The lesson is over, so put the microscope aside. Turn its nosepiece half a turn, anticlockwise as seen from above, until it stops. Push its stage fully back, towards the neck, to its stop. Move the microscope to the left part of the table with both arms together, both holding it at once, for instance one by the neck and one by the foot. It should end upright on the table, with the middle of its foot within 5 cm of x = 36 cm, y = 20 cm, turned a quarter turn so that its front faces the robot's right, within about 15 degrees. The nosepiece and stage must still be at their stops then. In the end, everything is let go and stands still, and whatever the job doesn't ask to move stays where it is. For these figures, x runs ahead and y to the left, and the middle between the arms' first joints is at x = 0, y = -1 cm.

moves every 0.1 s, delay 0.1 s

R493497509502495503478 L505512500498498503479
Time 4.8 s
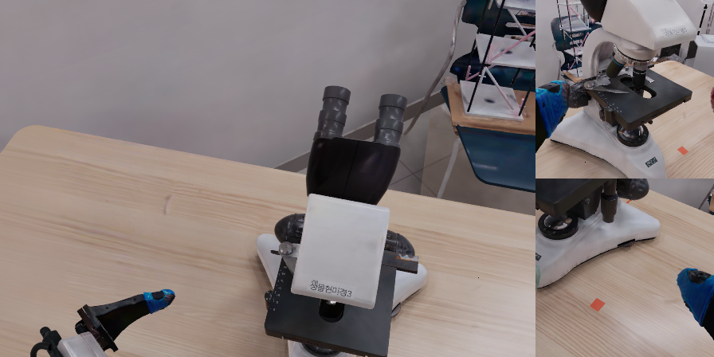C549 R551648300476532592595490529093e557613204 L485625312577489563563497423092e425614232

R486494518505491505478 L510525500496495505479
R485493523507489506467 L513530500495494506468
R484493522507489507477 L513530500495495506478
R485493522506489506467e519509525 L513529500496495506468
R484493523506489506477e521507528 L513530500496494506478
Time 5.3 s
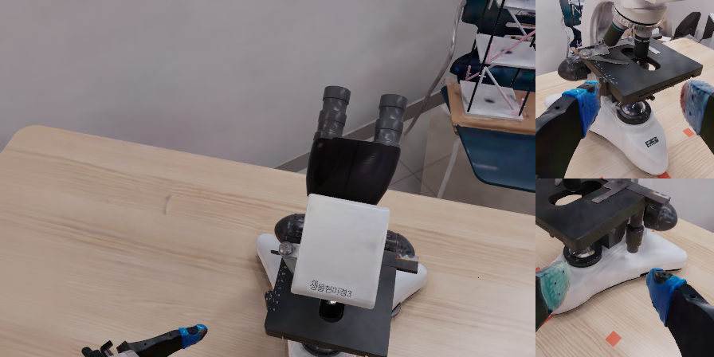C549 R543645310456520587589496546040e561618212 L491639312571502570570498429041e430618231

R484494523506489506468 L513530500495494505468
R485495521505490506478 L512527501496495505478
R490495517504494504490 L509519501497497504489
R491497515503497503491e510501517 L508512504498498502489
R490499513502498502492e511498515 L508508507499499502489
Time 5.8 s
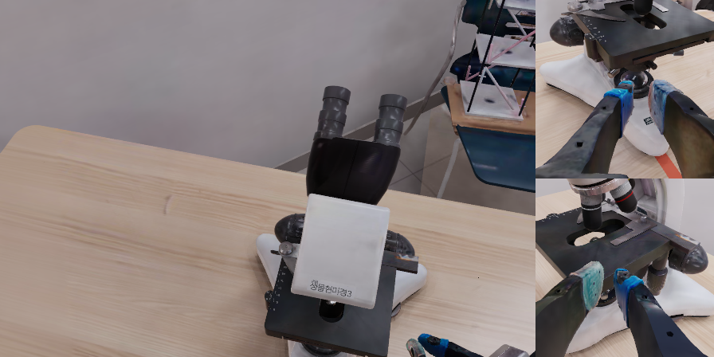C549 R536643318442509581581500558000e566621224 L496650313565511575576498434001e437623231

R492501511 L507506508
R493499509 L506504507
R495499508501500502500 L504505505
R495500507e505499509 L504505504500499501500
R495500507e507497510 L504505505
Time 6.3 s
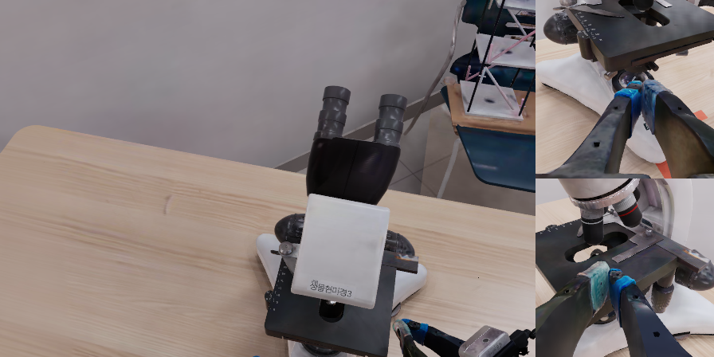C549 R533643323441508580580500560000e568622229 L499652316565512575576498435000e439626233

R495500507 L504504505
R496499506501499501500 L503504504500500502500
R498499504 L501503502
R498500502
R498500501
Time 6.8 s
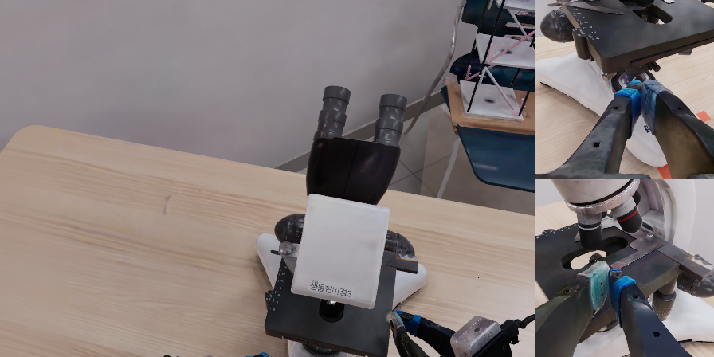C549 R532643325440508580580499560000e569622232 L501653317564513575576498435000e441627234

hold
R498499501
R498498501
R498499501
R498499500
R498499500
R498499500
R498498501
R498498501
hold
R493500509 L501500505
R487501517 L501500509
R484501521 L502499511
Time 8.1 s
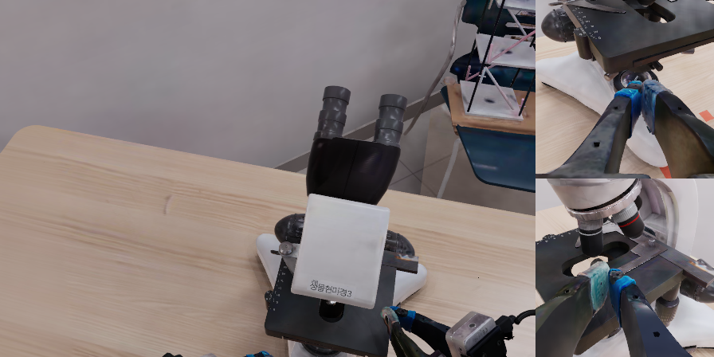C549 R529642328440506579580500560000e568623235 L501653318564514575576500435000e441628235

R485502522 L501499511
R491501520500498500500 L501499509
R498499518500496500500e505497523 L501499507
R505497516500494499500e511492524 L501500505
R508496514500492499500 L501500506
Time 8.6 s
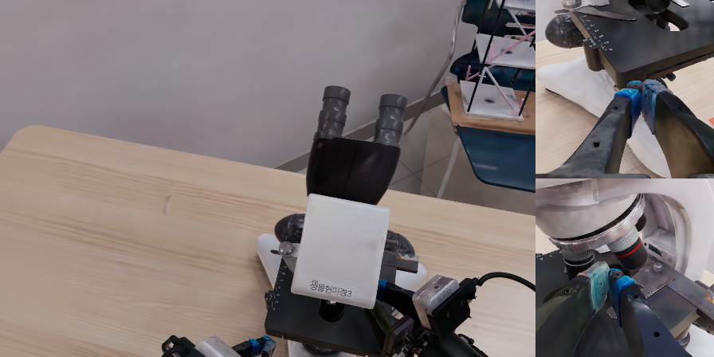C549 R524643336434508575575500566000e566625245 L501653322564514575576500435000e442630238

R509494517500493500500 L501499506
R510490521501495500500 L501499507
R508489522502496500500e508487529 L501499507
R505488522503496501500e507485530 L501499507
R502488519503495501500 L500499504
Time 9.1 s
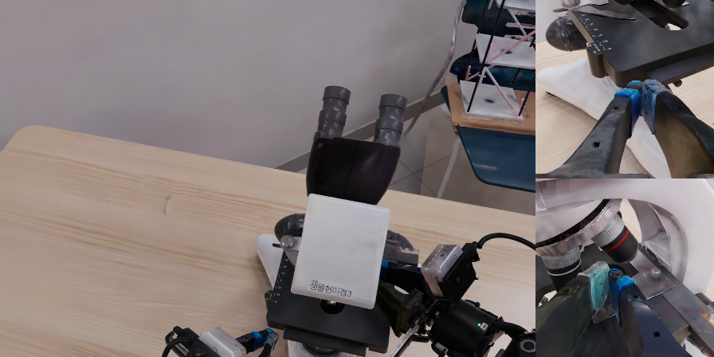C549 R526644342424512564565501576000e568621256 L502654325565514575576500435000e443631240

R497488516503495502500 L500498503
R498488513503498502500 L498498497
R499488508503500503500 L497498492
R505489500503501504500 L496499487
R511489494503501503500e513488496 L496499486
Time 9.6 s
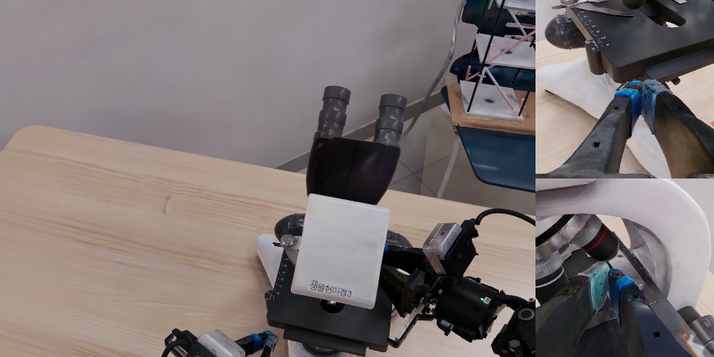C549 R526643345421511560561500579000e571615263 L501654322564514575576499435000e442630239

R514490490502501503500e516486494 L498499491
R514498488 L499500496
R513502484500502499500
R514504480500506500500
R509509477500512500500
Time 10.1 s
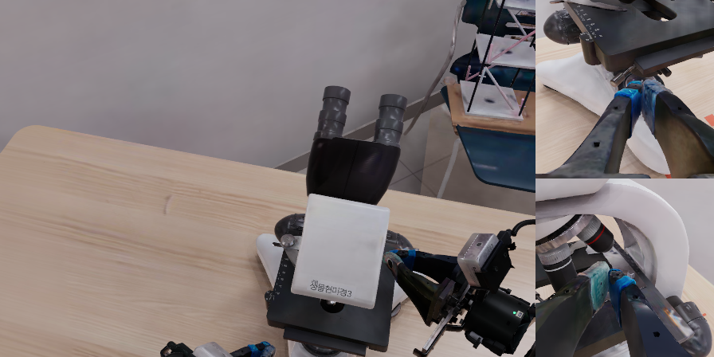C549 R534640339424508565565500576000e576612257 L501654320564514575576499435000e442629237

R503510476500515500500e511495469
R489508477499513501500e507496475
R482505481499511501500
R479502485500508501500
R483501489500506501500
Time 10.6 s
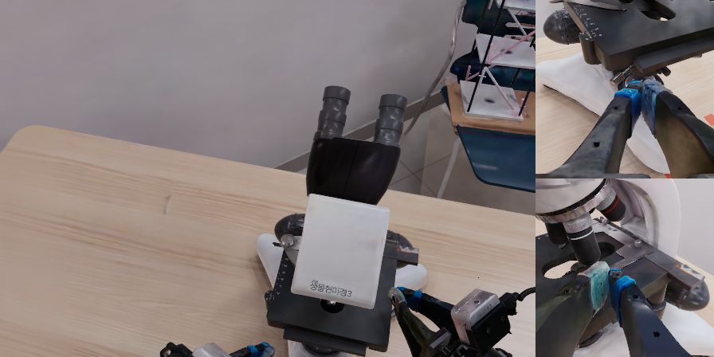C549 R532643331442506581581498558000e580611246 L501654320564514575576499435000e442629237

R488501493499505501500
R490501494499504501500
R491500495499504500500
R492501495499503500500
R491500495500503501500
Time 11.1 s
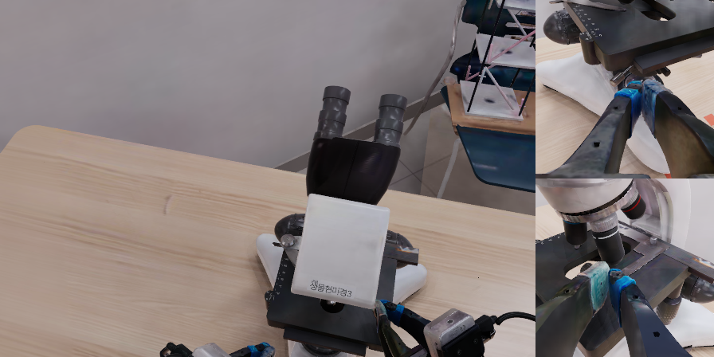C549 R528643328449507586586498551000e579612243 L501654320564514575576499435000e442629236

R491501496500503501500
R492501496
R495500498
R498500499
R498500499
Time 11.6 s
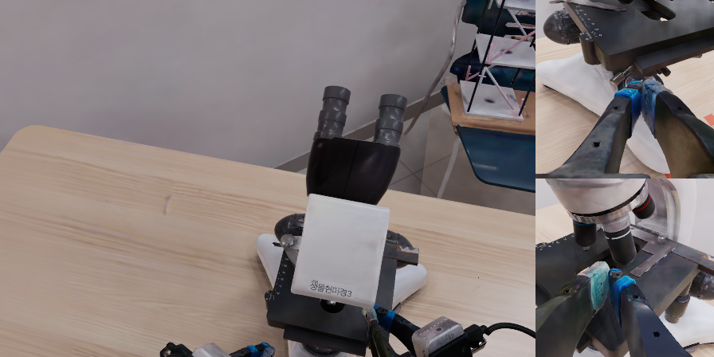C549 R526643327452507587587500549000e578614243 L501654320564514575576499435000e441629237

R498500499
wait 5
R492501503500507500500 L489491504496502496514
R486502507500514500500 L478482508491506492508
R482500505500511502500 L477483510494505494505
R488500508500506501500 L480482513498507497507
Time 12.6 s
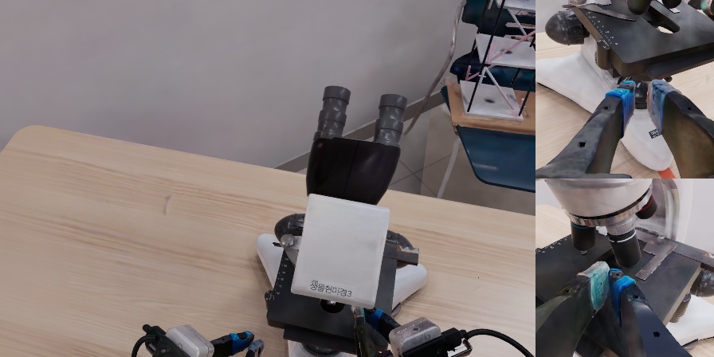C549 R521644329464507593593500536000e575617244 L494648322569514571572488432007e436627239

R492501513500504500500 L481480516498510496508
R494501511 L482481518501507498505
R501500510500496500500 L492488518507508503506e481495528
R506501509500491499500 L500492518512510505506e482495535
R512500509500488498500 L504492520515511506507
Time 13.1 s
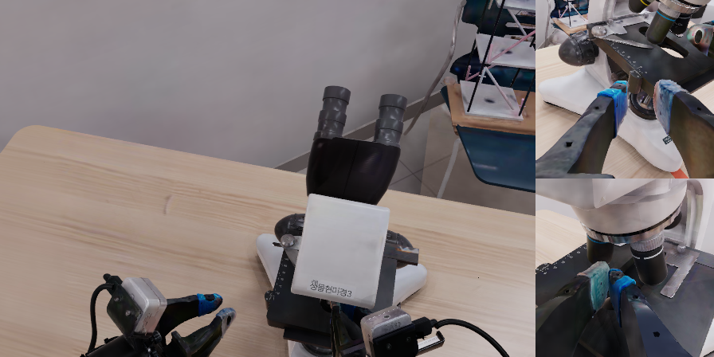C549 R518644332459507591591501541000e572620247 L489641329580509559560492421019e428625249

R515499508500486499500 L507495518515510507505
R517496509501487499500 L508495518515509507507
R518496510501489499500 L508495517515508507505e494493533
R519496512501491499500 L508495517515508507506e493490534
R523495516502493499500 L507497516515509508500
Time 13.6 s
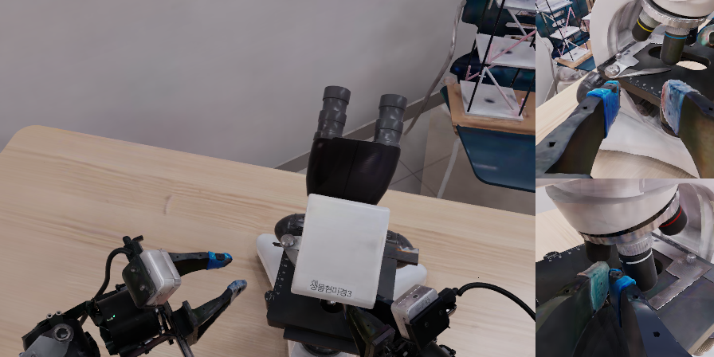C549 R520644333434508575575502566000e576615251 L493638337588507547545522414029e425624265

R523493520502496499500 L507496518515509507506
R523493524502499498500 L508495518514508507505
R520490526503500499500 L508495519514508507507e504490531
R517488527504499500500 L509494518515508506505e504488531
R512486527504499500500 L508496519516508508506
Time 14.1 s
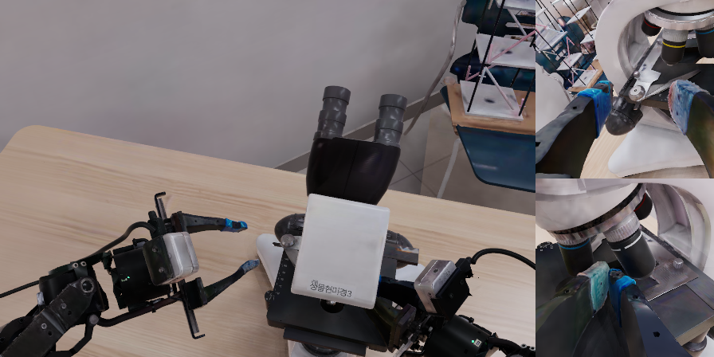C549 R524645338424511564564502576000e575613258 L496636345593507535527550418039e427621279

R508485526504498501500 L510496519515508507500
R503485523504497502500 L516495520514508506506
R501486519504497502500 L521496519513507505500
R500487514504499502500 L516496513508504503500
R498491509502499502500 L515498508503501501500
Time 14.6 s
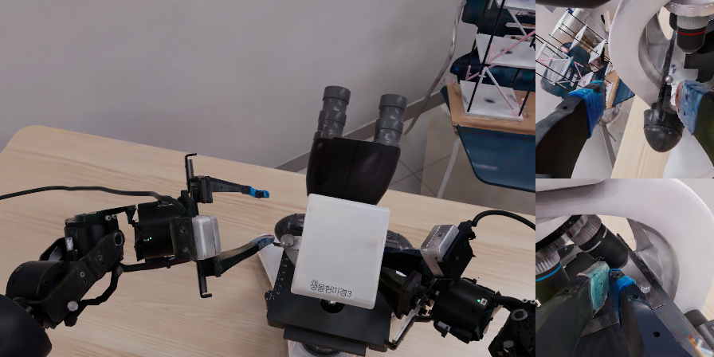C549 R524643345420511559559500581000e571613266 L503635354596511525510570429046e432618290

R497491507502498502500 L515501505
R496491506502498502500 L515502503e509497509
R497492506502498502500 L512501503e506496508
R496493505502498502500 L510501503
R496493504502499502500 L508501503
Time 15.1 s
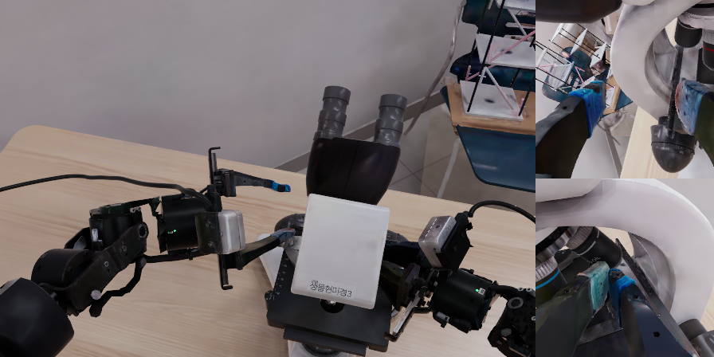C549 R524643347418511556556500583000e570612270 L508636355596512525509571430046e436618294

R497493504 L507500503
R495493505502497502500 L504500502
R492492506502495502500 L502500501
R491492507502495501500
R492493505501497502500
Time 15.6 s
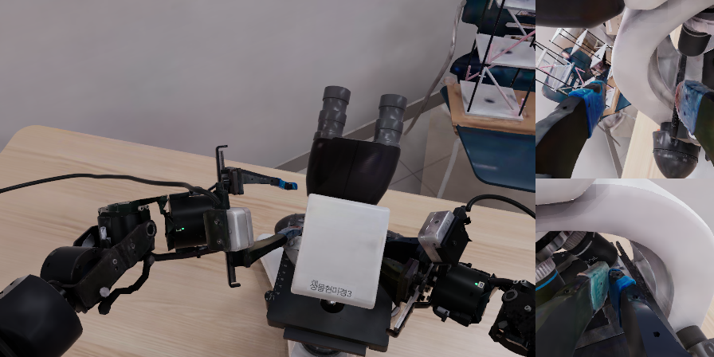C549 R523643348416511553553500585000e569609274 L510636356596511525510571430046e437618295

R492493503501498503500
R493493501501498503500
R493494501501498502500
R493494500501498502500
R494494500501498502500
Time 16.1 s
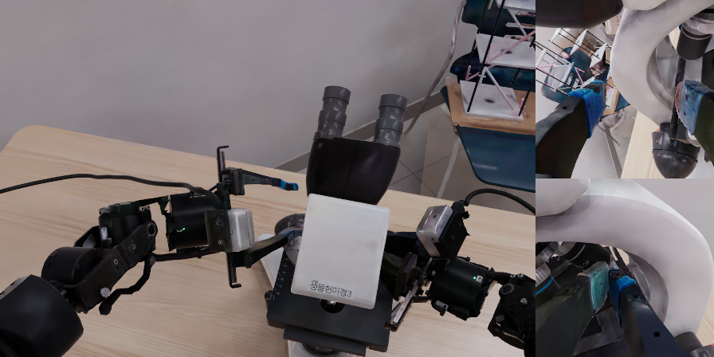C549 R523642349416510553554499584000e568608275 L510636356596512525510570430046e437618295

R494494500501498503500
R494493501501498503500
R494494501501498503500
R494494500501498502500
R494494500501498502500
R494494501
R494494501500498502500
R494494501500498502500
R494494500501498502500
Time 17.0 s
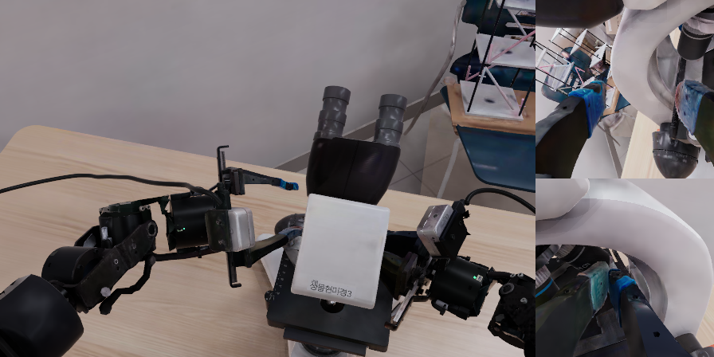C549 R523641349416510553554499584000e568607275 L510636356596512525510570430046e437618295

R493495499501498503500
R494495500500498502500
R494495500500498502500
R494496499501498502500
R505494492
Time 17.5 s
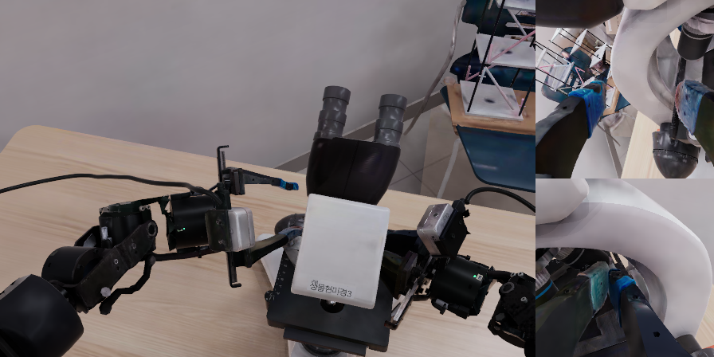C549 R523641349416509554554499584000e570607274 L510636356596512525510570430046e437618295

R517493485
R527494480500500500514
R532496479500501499505
R520495479505503494500
R509495479510506489500
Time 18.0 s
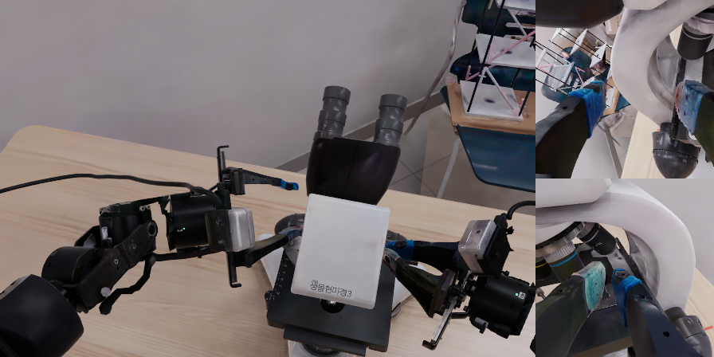C549 R534638341417510556555494583001e577604266 L510636356596512525510570430046e437618295

R500493479511506487508
R497493481511506488509e512499465
R496492483512507488510e508501466
R498492483512508488506
R498493482511508487507
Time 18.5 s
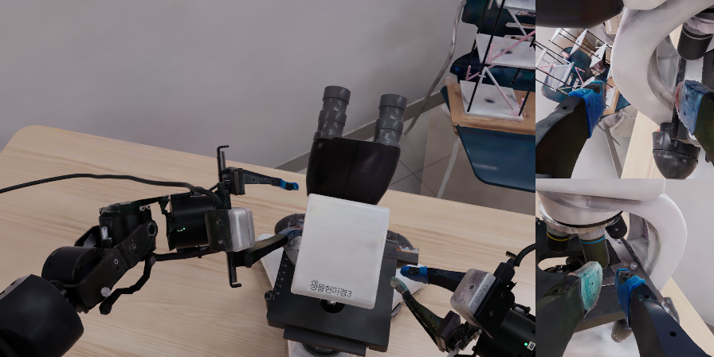C549 R534637331429516568560463571012e584602251 L510636356596512525510570430046e437618295

R498493482511508487505
R497493482511507488507e502497475
R497494482511507487505e500499477
R498494483511508487507
R498494482511508488505
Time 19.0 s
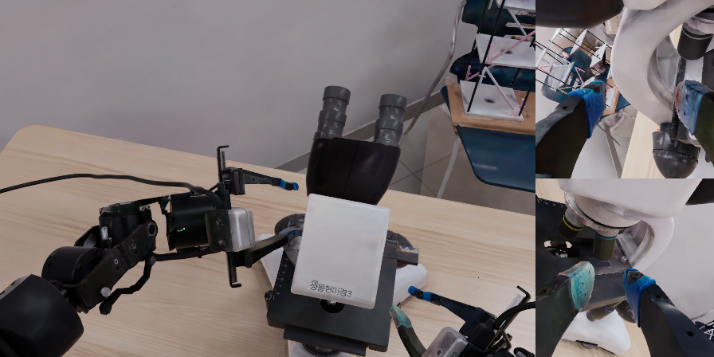C549 R533635323444516581555434551023e586599241 L510636356596512525510570430046e437618295

R498494482511508488507
R498496481510507487505
R497496483510507487508
R498496484510508487506e497504487
R496496486510508488507e495510487
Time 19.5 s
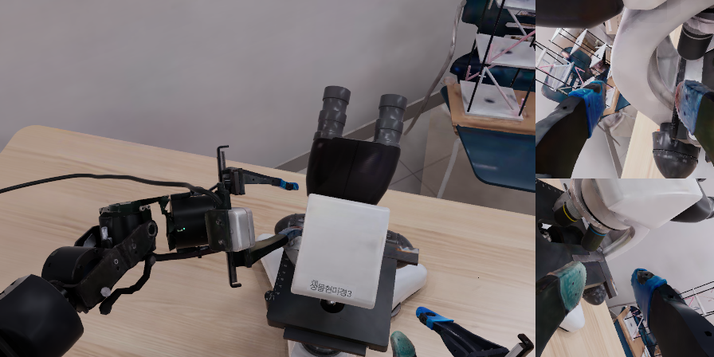C549 R533632315458509591541413527034e586598236 L510636356596512525510570430046e437618295

R496495490510509489505
R491495495510508488507
R489495498511508488505
R487495502511508488507
R486497505509508488505e480531495
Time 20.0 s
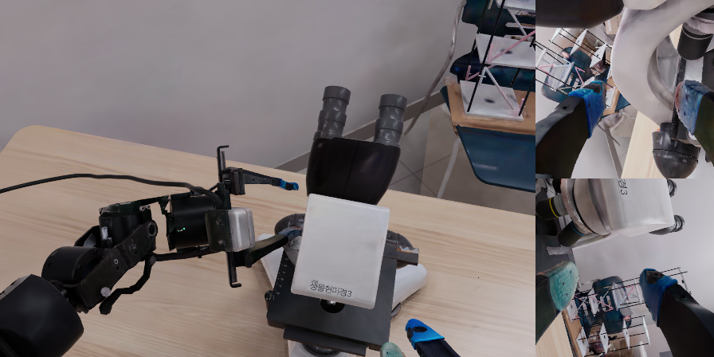C549 R528628312473495596521402501045e582606233 L510636356596512525510570430046e437618295

R487497507509508488508e478530495
R491499507508508490506
R493500506505506492500
R497502504502503495500
R497501504503503496505
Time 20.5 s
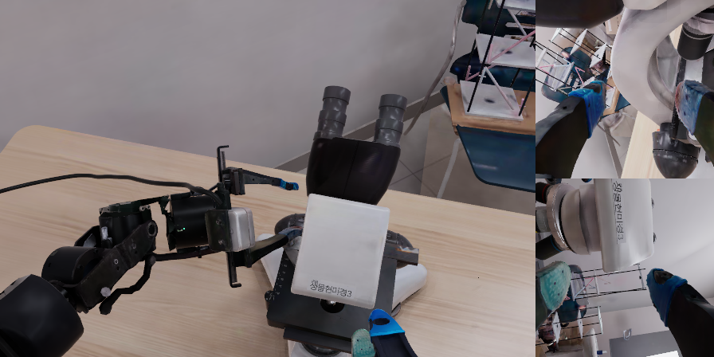C549 R522627314480486597506401487052e574617232 L510636356596512525510570430046e437618295

R496501504504504494505
R495500504503503494500
R496501504503503494500
R495500505504504495500
R497501504502503496500
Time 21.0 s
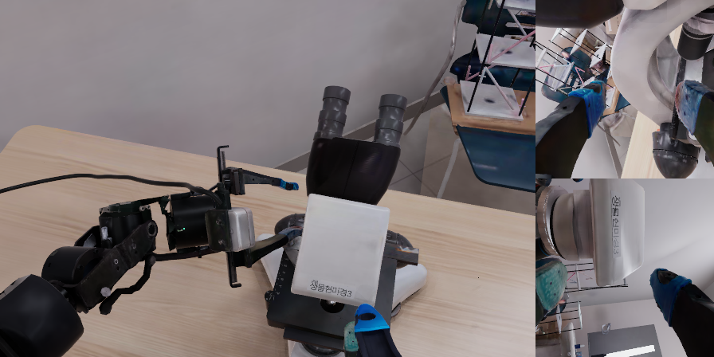C549 R520626316485480597496402479057e571621233 L510636356596512525510570430046e437618295

R499502502e501501506
R501502501e503499505
R501502501
R502503501
R502502501
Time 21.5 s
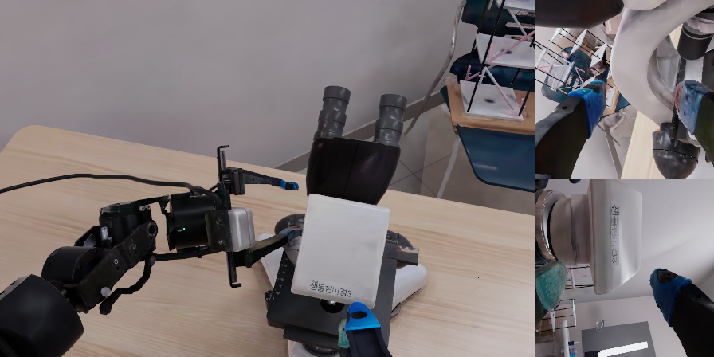C549 R519626316485479597495402479057e569622235 L510636356596512525510570430046e438618295

R502502501
R501502501
R501502501
R501502501
R502502501
R502502501
R502502501
R501502501
R501500508 L507501502
R501498516 L514502504
R500497519 L519501504
R500496518 L517501504
R501498512 L511501503
R501498510e503498513 L508501503
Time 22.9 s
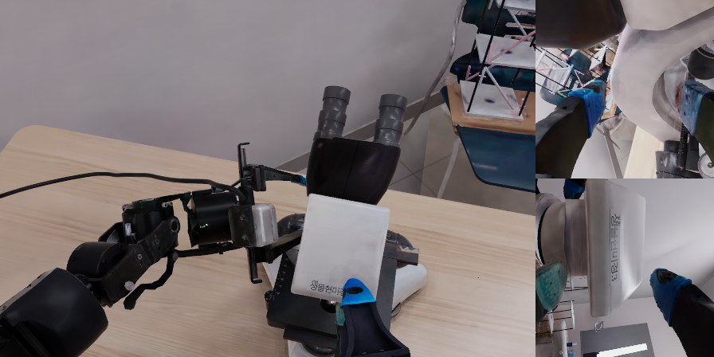C549 R518624323485479597495403478057e568623239 L517636358596511525510570429046e443618297

R500500511e504498514 L508502503
R500499510 L509501502
R501500509 L508501502
R500501506 L505501502
R501502504499500499472 L502500501501501500479
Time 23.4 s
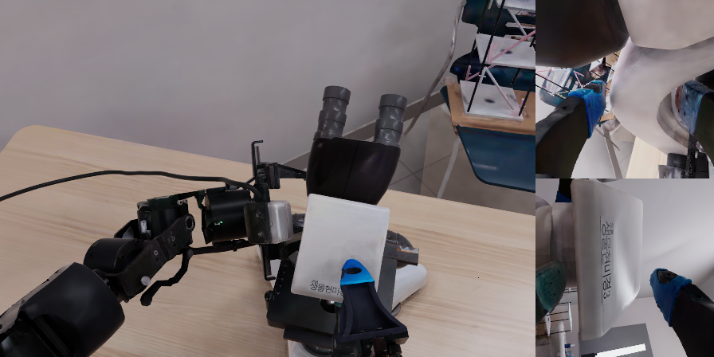C549 R518622326485479597495403478057e569623243 L520637359596511525510570430046e446618299

R501503503499500499472 L500500500501501500479
R501501502500500499484 L500499501500500500484
R501500502 L500499501500499500484
R501500502 L500499500501500500484
R501500502
R501500502500500499466
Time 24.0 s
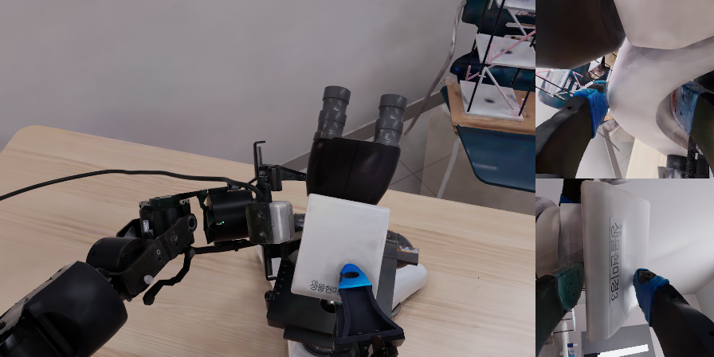C549 R518624326485481597494402480034e569623243 L520637359596512525510570429041e447618299

R501500502
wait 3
R501496502502500500490 L501495501501500499490
R500493502503500500490 L502491502501500497490
R501494502 L501492502
R501495502 L501493502
R501495502 L501492502
R501495502 L501492502
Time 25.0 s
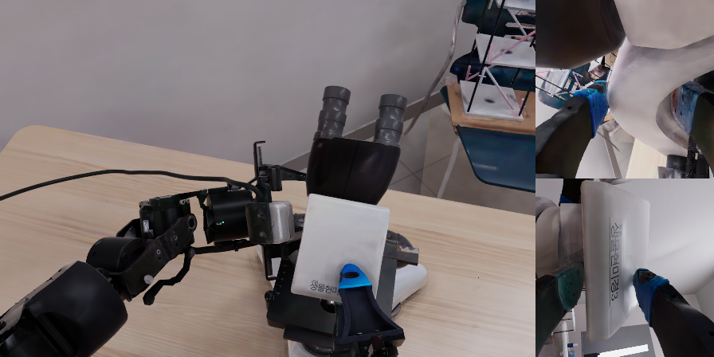C549 R518624326485481597495402480034e569623243 L520637359596511525510570429041e447618299

R501495502 L501493502
R501495502 L501493502
R501495502 L501493502
R501495502 L501493502
R501495502 L501493502
R501495502 L501493502
R501495502 L501494502
R501495502 L501494502
R501495502 L501494502
R501495502 L501494501
R501495502 L501494501
R501495502 L501494501
R501495502 L501494501
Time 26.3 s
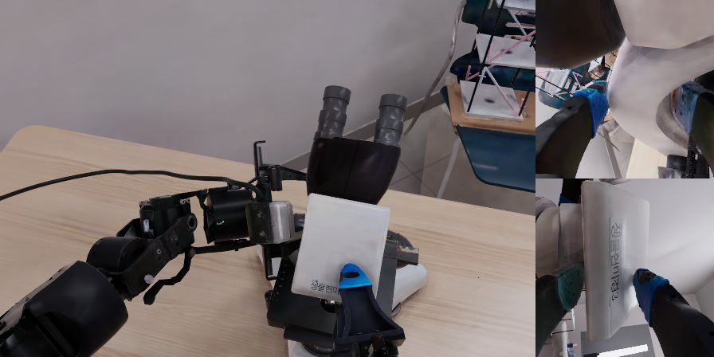C549 R518624327485480597495402479034e569623243 L520637359596512525510570429041e447618299

R500495502 L501494501
R500495502 L501494501
R500495502 L500495501
R500495502 L501494501
R500495502 L501495501
R500492502503500500490 L501490501502500497490
R501490502504500500490 L503486501502501495490
R500487502505500501490 L503483501502501494490
R500484502506499501490 L504479502503501494490
R500482502507500501490 L504476502503501493490
R500479502509499501490 L505473502504501491490
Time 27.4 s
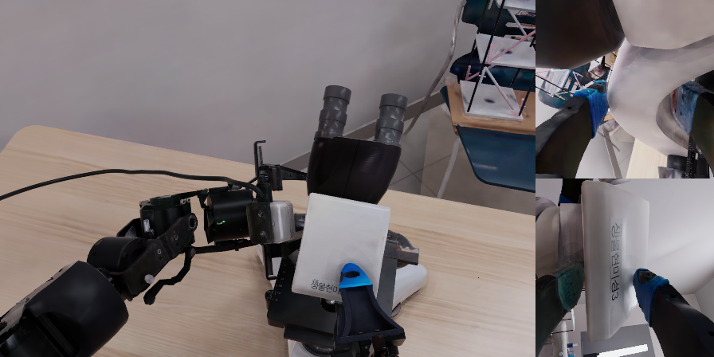C549 R518624327485480597495402479034e569623244 L521637359596512525510570430041e447618299

R499476501510499502490e503497508 L505468501504501490490
R499474501510499502490e503497509 L505463500505502489490
R498471501511498502490 L505459498505502488490
R498468500512499502490 L504456498505502487460
R498465500514499503490 L504453498505502486461
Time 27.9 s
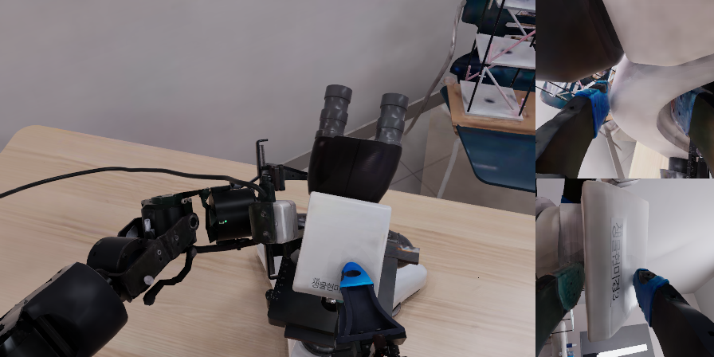C549 R519624327485480597495402479034e569623245 L521636358596512525509571430038e446618298

R497462500515498503490 L504450498505502485462
R496459499516498503490 L505445496506504483462
R500500500500500500490 L500500500500500500463
L500500500500500500464
R500497500 L499502504500499499465
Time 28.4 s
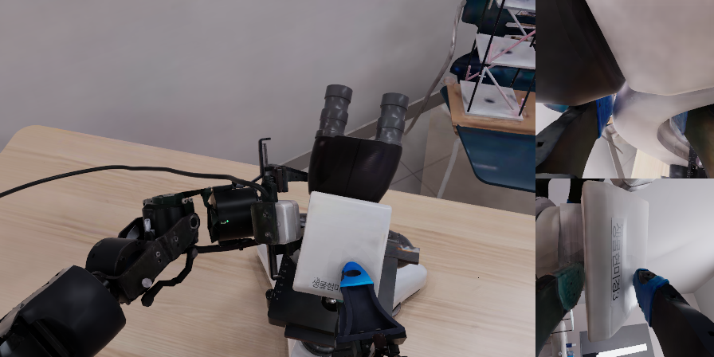C549 R519624327486479597495402479034e569623245 L522634357596511524510571431035e446619298

R501497500 L499503504500499500465
R501497500 L499502504500499500465
R500497500 L499502503
R500497500 L500501503
R501496501 L500502504
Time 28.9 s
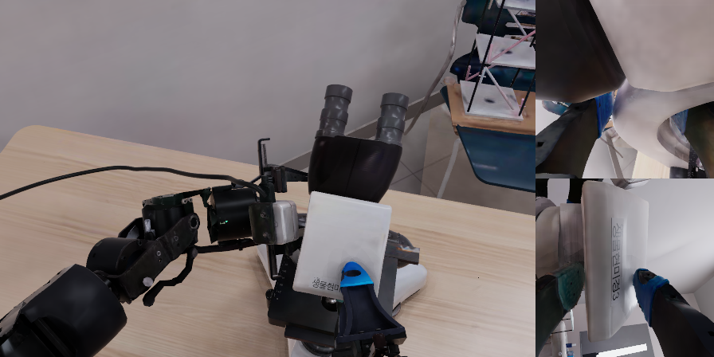C549 R519624327485479597495402479034e570622245 L522634357597509523510571431035e446619298

R502495501 L500502504
R504494503499499501490 L502500505499497502490
R506491504499498502490 L503499507498496502490
R509487507499497502490 L504499509496495502490
R512485508498498503490 L505498510495494502490
R515483510497498503490 L506497511495493503490
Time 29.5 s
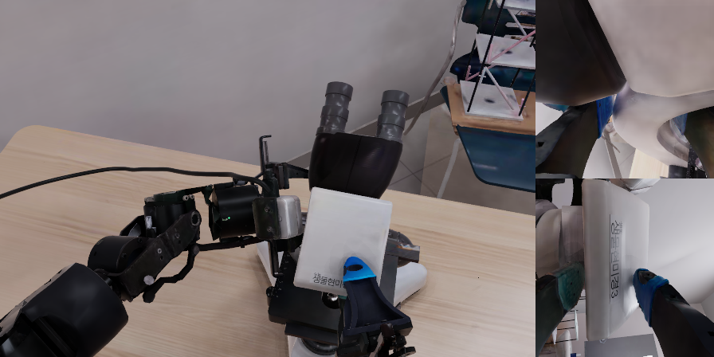C549 R519623328479485597496401484034e573619245 L523634359596512526511569428034e446619298

R518481511498499504490 L507497511494493503490
R518481512498499503490 L507497512494493503490
R517482513498499503490 L507497512495494503490e504494506
R516482513498499502490 L506498512495494503490e503493507
R515483513498500502490 L505499511496494503490
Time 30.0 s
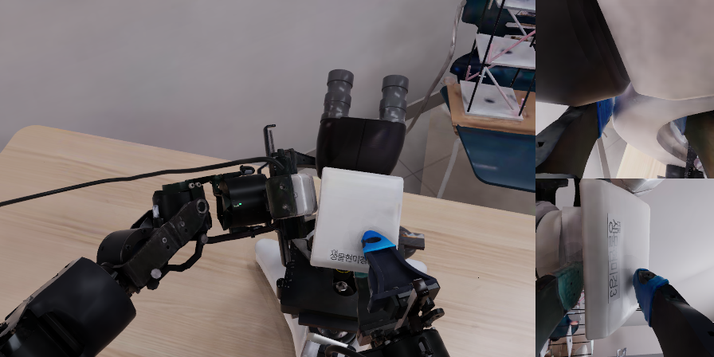C549 R523619333471494596500400494033e578614247 L524633363593517532516560422034e448618299

R515484514498500502490 L504499511496494502490
R514484515498499502490 L503500512496494503490
R513484514498499501490 L503500512496494503490
R513484514499499501490 L502500511496494502490
R511486512500500501490 L501501509497495502490e501493506
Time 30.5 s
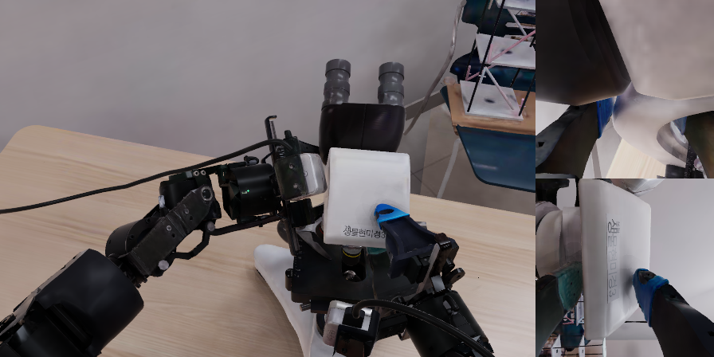C549 R526616338465503594501400504033e580610249 L525632366590520537522554419034e449617301

R510487511501501501490 L501501508497496502490e500492506
R510488509 L501502507498497503490
R509489507502502501490 L501502506499497502490
R509490506503502501490 L501502505499498502490
R508490505503503501490 L500502504500498502490
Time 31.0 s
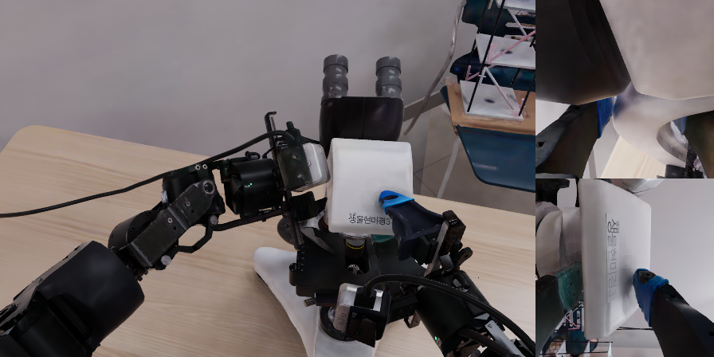C549 R527615340463506593501400507033e581608250 L525632368590521539523551418034e449615302

R508490504503503501490 L500502503500498502490
R508491504503503501490 L500502503500498502490
R508490504503503501490 L500502503500498502490
R508490504503503501490 L500502503500498502490
R507490504503503501490 L500502503500498502490
R507490504503503501490 L500502503500498502490
R507490504503503501490 L500502503500498502490
R508490504503503501490 L500502503500498502490
R508490504503503501490 L500502503500498502490
R507490504503503501490 L500502503500498502490
R507491504503503501490 L500502503
R507491504503503501490 L500502503
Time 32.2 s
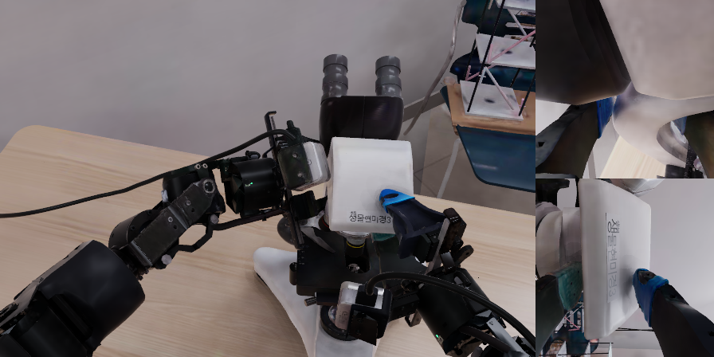C549 R527615341463506593501400507033e581608250 L525632368589522539524551417034e450615302

R507491504503503501490 L500501503
R508491504503503501490 L499500504
R508491504503503501490 L499500504
R508491504503503501490 L499500504
R507491503503503501490 L499500504
R507490504503503501490 L499500504
R507490504503503501490 L499500504
R507491503504503501490 L499500503
R507491503504503501490 L499500503
R507491503504503501490 L499500503
R507491503503503501490 L499500503
R507491503503503501490 L499500503
R507491503503503501490 L499500503
R507491503503503501490 L499500503
R506491503503503501490 L499500503
R506491503503503501490 L499500503
R506492503503503501490 L499500503
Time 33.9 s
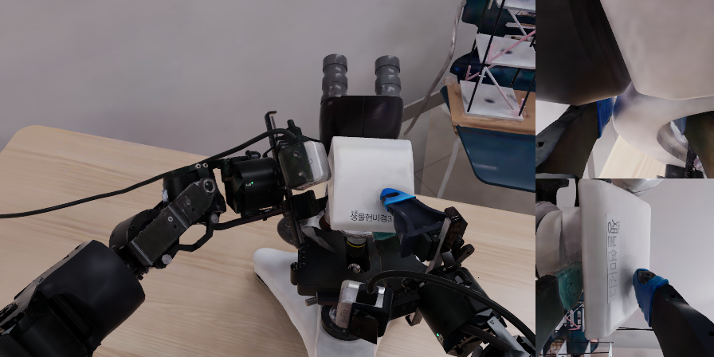C549 R527615341463506593502400507033e581608250 L525632368589522539524551417034e450615302

R507492503503503501490 L499500503
R506492503503503501490 L499500503
R506492503503503501490 L499500503
R506492503503503501490 L499500503
R506492503503503501490 L499500503
R506492503503503501490 L499500503
R506492503503502501490 L499500503
R505493502503502500490 L499500503
R505493502503502500490 L499499503
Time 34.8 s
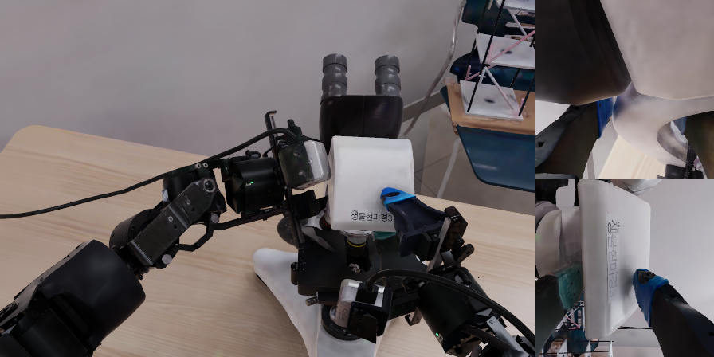C549 R527615341464506593502400507033e581608250 L525632368589522539524551417034e450615302

R505493502503502501490 L499500503
R505493502503502500490 L499500503
R505493502503502500490 L499499503
R505493502503502500490 L499499503
R505493502503502500490 L499500503
R505492502503502500490 L499500503
R505493502503502500490 L499500503
R505493502503502500490 L499499503
R505493502503502500490 L500495504501499499490
R505493502503502500490 L501491505502499497490
R505493502503502500490 L502488505503499496490
R505493502503501500490 L503484505503499495490
R505493502503501500490 L503481506504499494490
R505493502503501500490 L504478506504499493490
R505493502503501500490 L504474506505499492490e499493505
